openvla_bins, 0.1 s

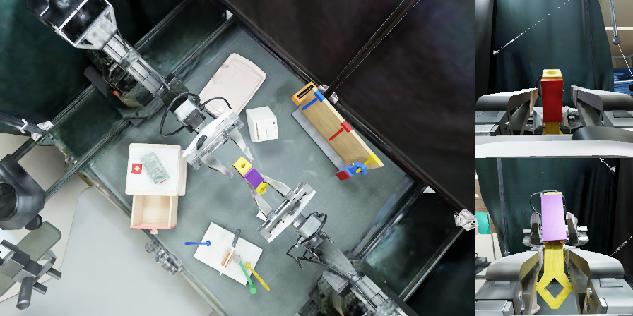R 40 52 582, -70 -70 -15, 69 -71 12, 22. L 5 15 546, 58 56 -60, -73 69 -6, 42. Camera 885, 0 -14 -99

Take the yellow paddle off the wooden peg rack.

128 128 128 128 128 128 0 128 128 128 128 128 128 180
